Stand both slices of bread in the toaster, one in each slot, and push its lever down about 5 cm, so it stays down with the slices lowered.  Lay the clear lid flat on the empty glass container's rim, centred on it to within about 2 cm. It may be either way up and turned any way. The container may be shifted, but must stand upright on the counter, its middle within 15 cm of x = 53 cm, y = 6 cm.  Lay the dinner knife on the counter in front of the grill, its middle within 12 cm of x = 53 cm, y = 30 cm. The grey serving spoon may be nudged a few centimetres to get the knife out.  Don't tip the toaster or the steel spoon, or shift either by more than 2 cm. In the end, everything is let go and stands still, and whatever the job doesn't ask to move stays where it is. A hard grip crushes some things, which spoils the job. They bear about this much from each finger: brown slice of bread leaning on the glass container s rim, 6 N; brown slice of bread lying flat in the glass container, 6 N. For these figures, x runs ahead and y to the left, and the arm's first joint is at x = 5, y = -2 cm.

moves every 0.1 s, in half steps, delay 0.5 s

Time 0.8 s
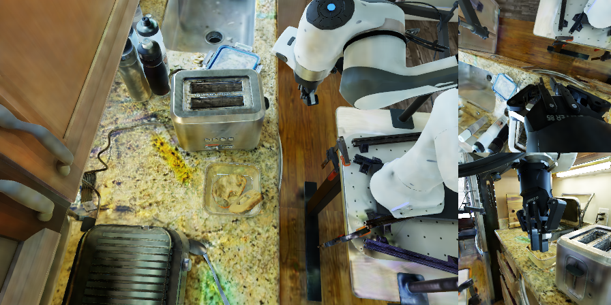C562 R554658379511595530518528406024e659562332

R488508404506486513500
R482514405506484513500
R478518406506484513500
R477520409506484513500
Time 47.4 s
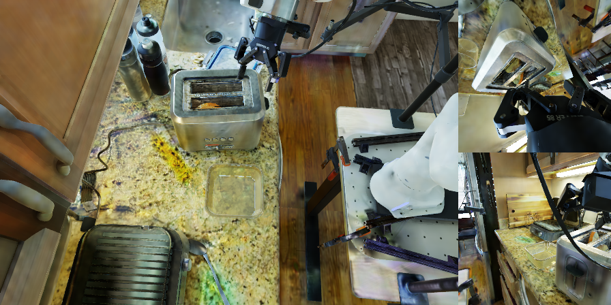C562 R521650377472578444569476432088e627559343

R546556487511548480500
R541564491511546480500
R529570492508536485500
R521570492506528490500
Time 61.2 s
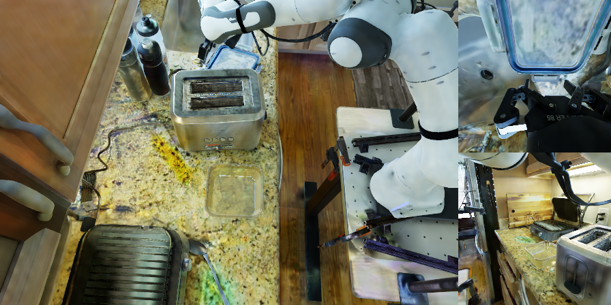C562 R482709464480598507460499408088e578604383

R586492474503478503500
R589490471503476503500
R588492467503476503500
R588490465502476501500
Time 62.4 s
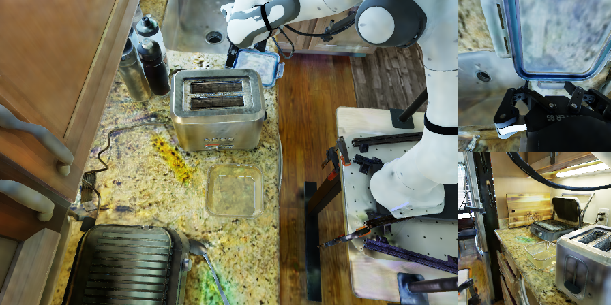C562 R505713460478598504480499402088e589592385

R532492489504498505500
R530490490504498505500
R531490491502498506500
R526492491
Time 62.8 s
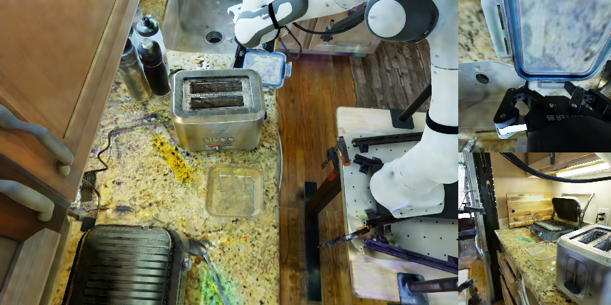C562 R510713459479598502484499401088e592589384

R521492492
R516492491
R512492492504500505500
R510492491504500505500
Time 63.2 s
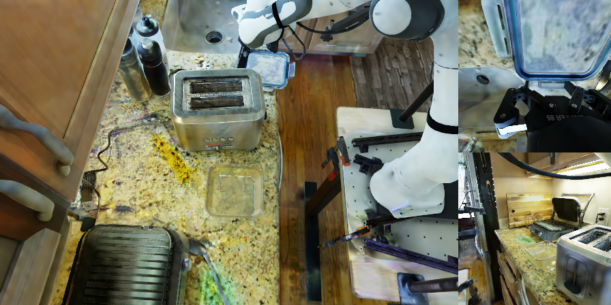C562 R514713458479598502485499401088e594587384

R510492493504500505500
R510492493
R509494493
R505496496
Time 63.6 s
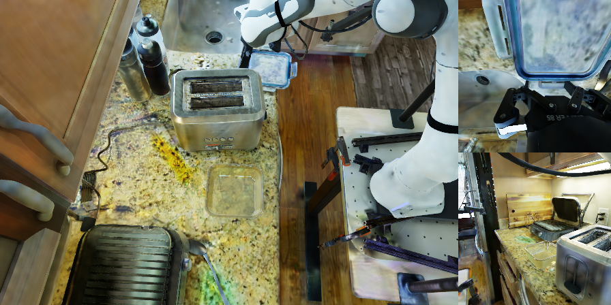C562 R515713458478598502485498401088e595586384

hold
hold
R499504504
R499504504
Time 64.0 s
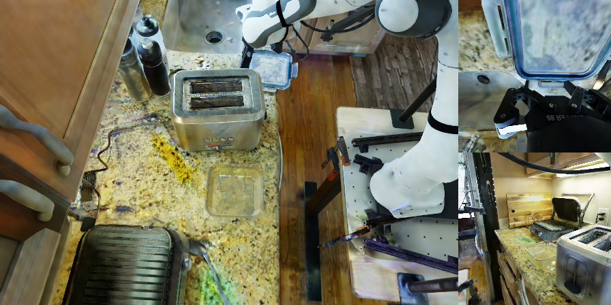C562 R516712457476597503485499401088e596585383

R499504504
R499504502
R499504502
R497504503
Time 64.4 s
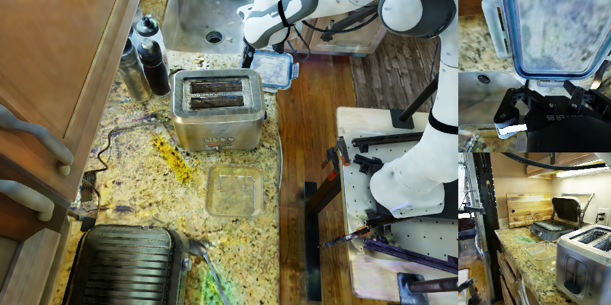C562 R517712457476597503485500401088e596584382

R497504503
R497504503
R497504503
R497504503
R497502503
R497502503
R497500505
R497500505
R497500503
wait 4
R502476493497498490500
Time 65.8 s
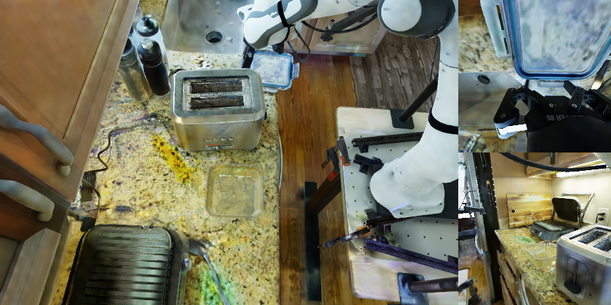C562 R517712457476597503485500401088e596584382

R504452486495496483500
R520440461490488478500
R535430440486484479500
R546436433486486481500
R560444425489484484500
R572454416490480486500
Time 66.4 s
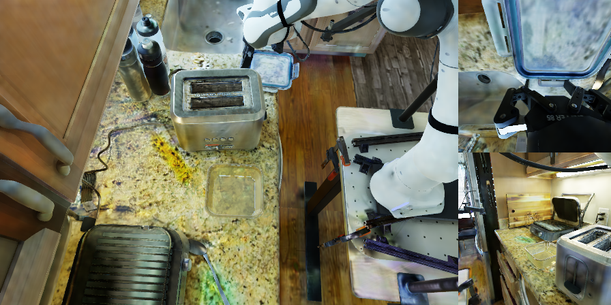C562 R516712457477597503486500401088e596584382

R581462403490478486500
R570468416493482490500
R575466417503486487500
R580464415510488485500
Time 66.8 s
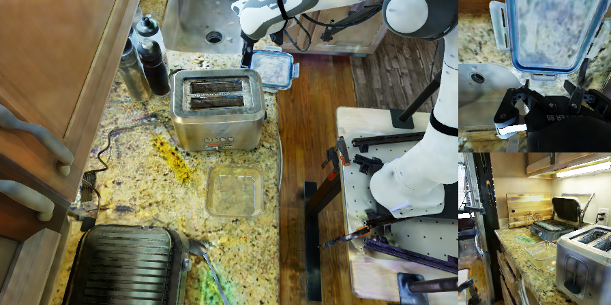C562 R517704452484599497493495400088e597581378

R589462409516488483500
R593458408526492482500
R598458411534496482500
R595460417535498484500
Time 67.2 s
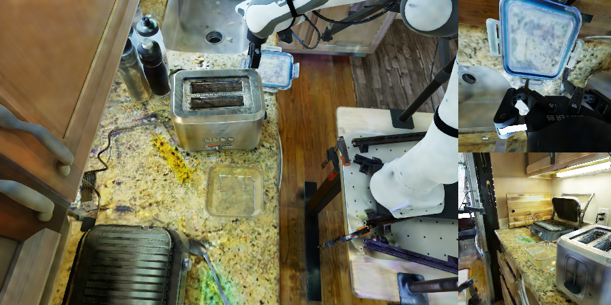C562 R523700444488599492501492400088e601575373

R588464428540500489500
R581468440545500492500
R567478457551500498500
R551484467553498504500
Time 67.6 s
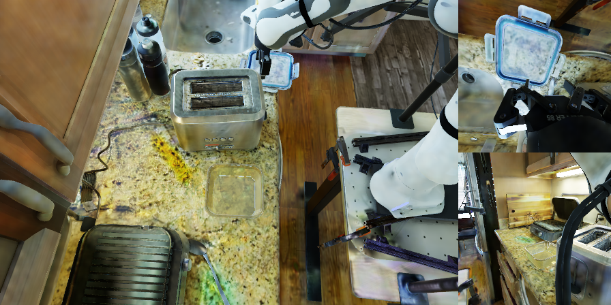C562 R532697434496600499508500400088e606569364

R541490474554498508500
R534492480553498510500
R531492483553498510500
R528492488553498512500
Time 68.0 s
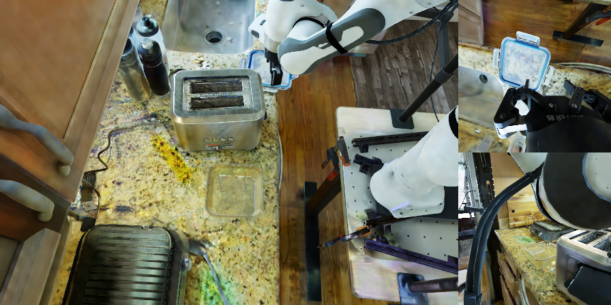C562 R540692427502598520511520403088e614563353

R528504490553498512500
R533514493555500512500
R537532498558504513500
R535548499558504513500
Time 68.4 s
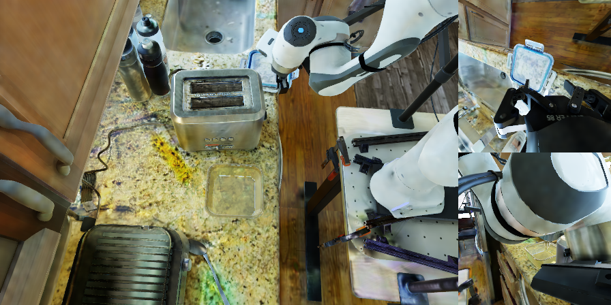C562 R544692426499587550514549414088e618560348

R531560498558502515500
R526566497556500516500
R515550496539498514500
R510546499535498513500
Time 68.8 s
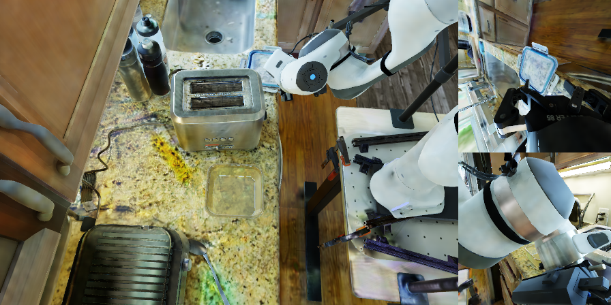C562 R547693425495573568513568428088e617561348

R508536508532498512500
R507528509530498510500
R501524512524496510500
R494516516515496508500
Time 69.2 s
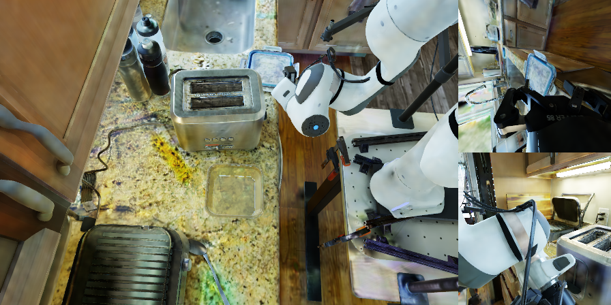C562 R553703425493549587509587452088e607565353

R489508522511496509500
R490502524510496507500
R493498521508498506500
R497498519506498507500
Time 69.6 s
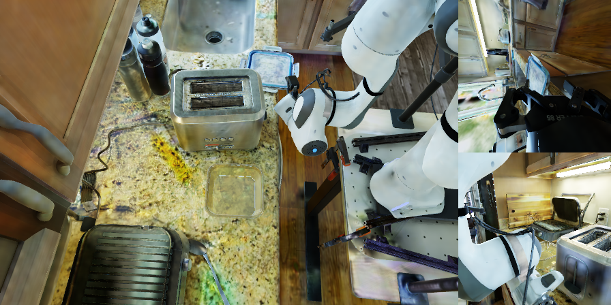C562 R555708427493538592507593463088e598570358

R498496521504498507500
R498494523504498507500
R500494521504498505500
R500496515504498505500
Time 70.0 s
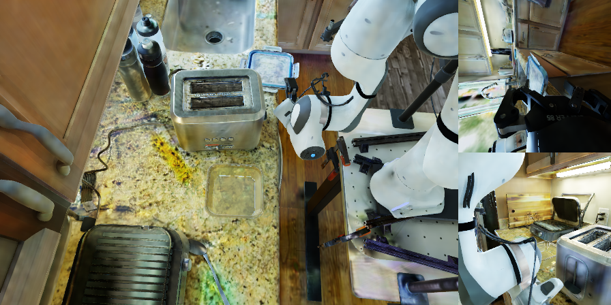C562 R555710429491533594506594467088e594573361

R498498509502498506500
R500498506502496506500
R500496506502496506500
R500496506502498506500
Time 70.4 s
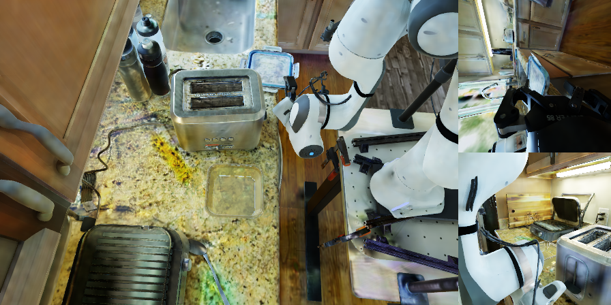C562 R554710431491532594506595468088e593574362

R504496505
R502496501
hold
R501498496
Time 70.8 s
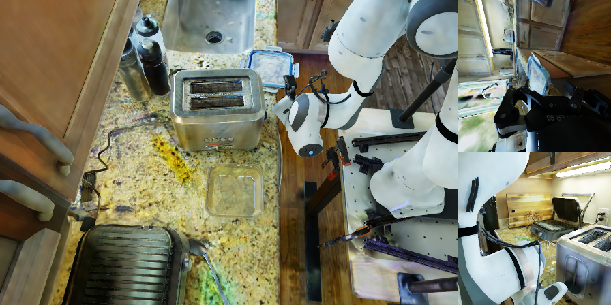C562 R554710432491532594505595468088e593574362

R501498496
R503498495
R501498496
R499498496
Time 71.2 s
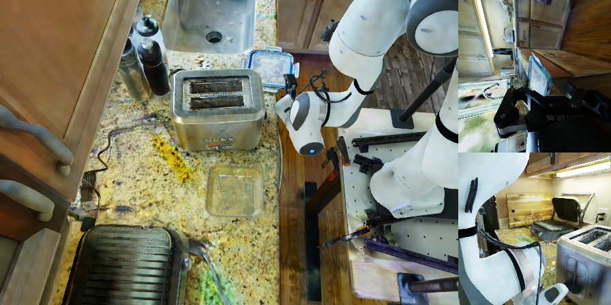C562 R554710433490532594504595468088e593574363

R499498496
hold
hold
hold
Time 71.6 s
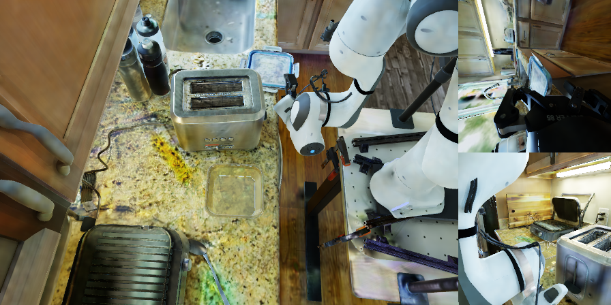C562 R554710433490531594503595469088e593574363

hold
R500498500500500500460
R500498500500500500460
R500498500500500500460
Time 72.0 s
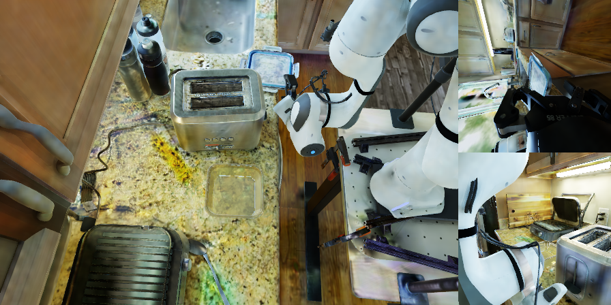C562 R554710432490531594504595469088e593574363

R500498500500500500460
R500498500500500500460
R500498500500500500460
R500498500500500500460
R500498500500500500466
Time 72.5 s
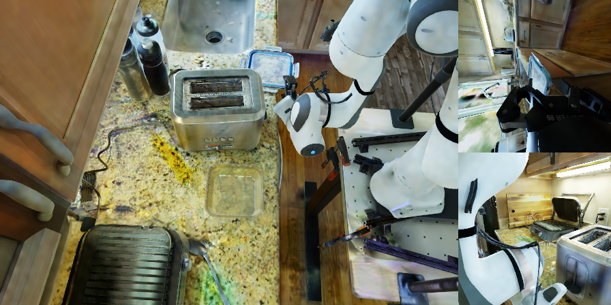C562 R554710432490531594504595469069e593574363

R500498500500500500475
R500500500500500500480
R501502498499500498480
R501504498499500498480
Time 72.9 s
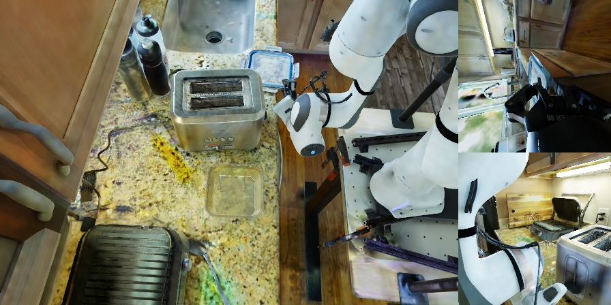C562 R554710432490531594504595469024e593574363

hold
hold
hold
hold
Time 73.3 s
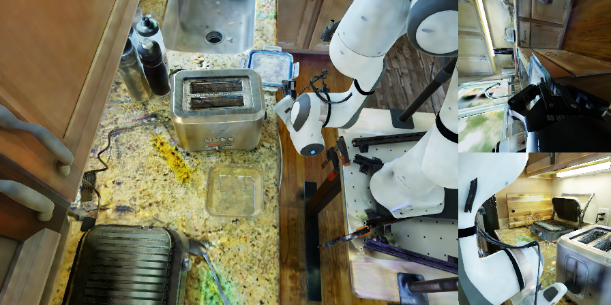C562 R554709433490531595503595470019e593574363

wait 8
R499476496506500500490
R498448494515500502490
R494406493518502503490
R490368494518502503490
R488338495514502504482
R490318494511502503484
R496358493505502505486
R499354488504502505487
R500350484502502506487
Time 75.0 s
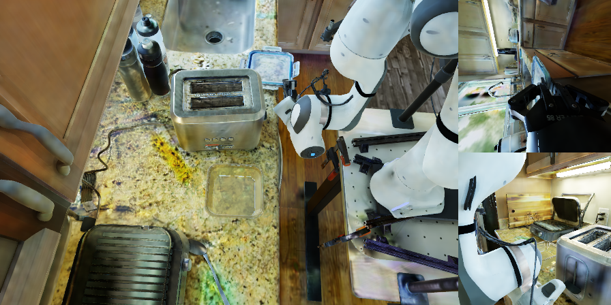C562 R554705432490526596504596474017e595573360

R497336474502502506490
R495322466502502506490
R498360471502500508490
R495372458502502508490
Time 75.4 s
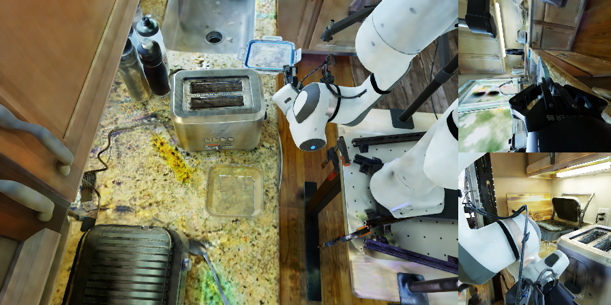C562 R552686431492522597505598478013e607564350

R493382446502504506490
R481396433502508506490
R472406423502508506490
R472418429504510505490
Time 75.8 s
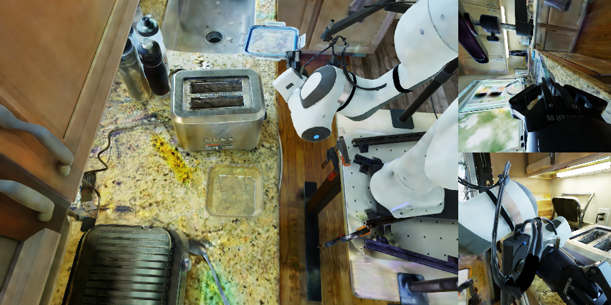C562 R550667428494522597505597478013e622559338

R470432429505512505490
R466444429505514505490
R460452424505516505490
R466462445504514505490
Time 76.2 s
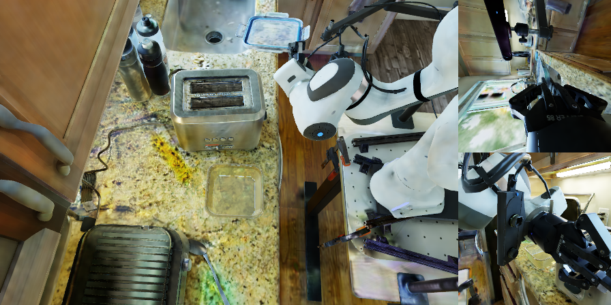C562 R549654420496523597504597477013e635558329

R463470442504514505490
R462474438503516503490
R457474427503516503490
R461476440503514503490
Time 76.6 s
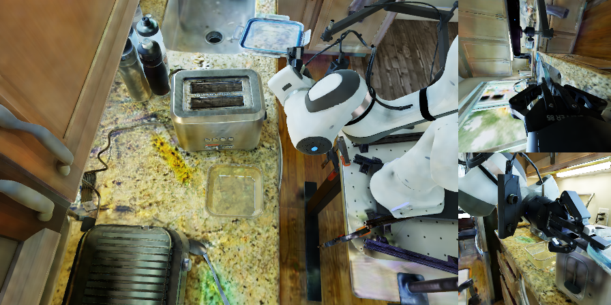C562 R546647407500522597502597478013e639559325

R460480437501514504490
R461482434501514504490
R460482422502516506490
R463482435504514505490
